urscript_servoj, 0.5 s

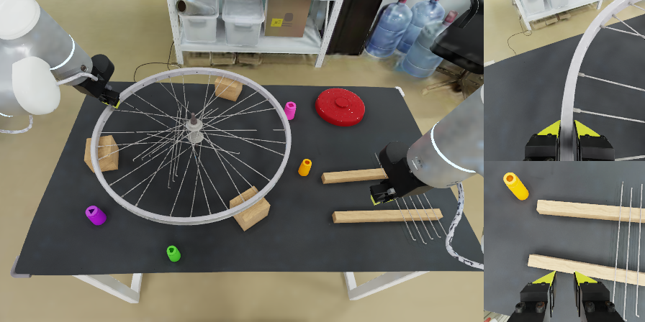R joints -55 -19 61 134 -73 25 44, 450 -350 119, 11 4 -99, 20 -98 -2, 21. L joints 3 -45 15 73 31 50 22, 797 388 84, 32 -13 -94, -39 -92 0, 14. Camera 150 15 722, 56 -4 -83, -1 -100 4
servoj([-0.9538, -0.3376, 1.0633, 2.3356, -1.2681, 0.4329, 0.7649]) # right
rq_move(193) # right
servoj([0.0566, -0.7791, 0.2650, 1.2731, 0.5399, 0.8654, 0.3877]) # left
rq_move(213) # left

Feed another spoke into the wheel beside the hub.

servoj([-1.2679, -0.1110, 1.1115, 2.4273, -1.2540, 0.6640, 0.6912]) # right
rq_move(178) # right
rq_move(255) # left
